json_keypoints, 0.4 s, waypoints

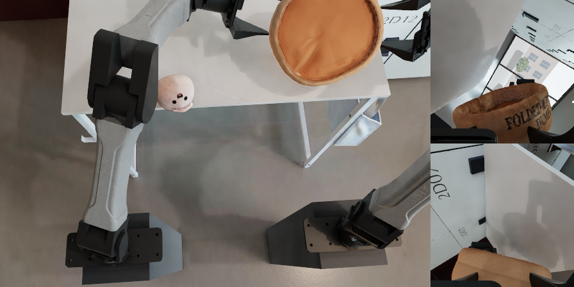R 404 -338 156, 60 59 -54, -59 -13 -80, 74. L 451 -106 147, -3 -95 -31, 48 -28 83, 74. Camera -35 38 789, 31 -1 -95, -6 -100 0
{"right": {"points": [332.4, -408.7, 220.4, 432.0, -331.6, 192.9, 376.5, -343.7, 118.2]}, "left": {"points": [454.9, 8.4, 184.3, 473.8, -118.9, 186.1, 428.6, -92.4, 108.6]}}

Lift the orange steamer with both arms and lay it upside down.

{"right": {"points": [345.7, -406.4, 226.6, 425.8, -336.7, 153.7, 341.1, -343.8, 114.1]}, "left": {"points": [429.5, -52.7, 170.5, 452.3, -174.9, 136.6, 376.1, -141.5, 94.1]}}
